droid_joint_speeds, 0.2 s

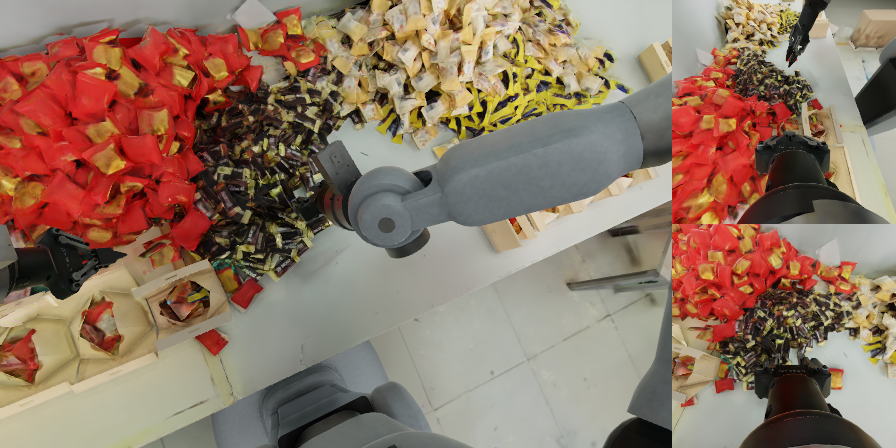R joints 31 52 -100 119 134 -8 50, 420 -109 89, 37 10 -92, 28 -96 0, 39. L joints 130 32 -59 -100 -55 5 41, 414 200 131, 2 -53 -85, -100 -4 0, 0. Camera 265 38 801, 11 -25 -96, -37 -91 19

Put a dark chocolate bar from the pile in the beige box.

[-0.26, -0.16, 0.03, -0.23, -0.05, 0.12, -0.01, 0.60, 0.00, 0.00, 0.00, 0.00, 0.00, 0.00, 0.00, 1.00]
